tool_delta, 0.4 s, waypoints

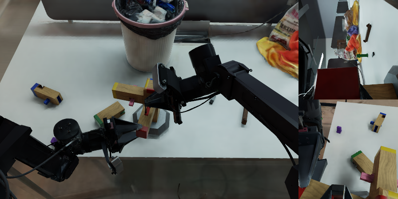R 11 517 363, -87 50 -2, -3 0 100, 12. L -24 582 310, 97 0 25, 0 100 1, 44. Camera 716, 2 81 58, 100 -2 0

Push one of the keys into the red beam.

R495500503498499501488 L499499500500500500486
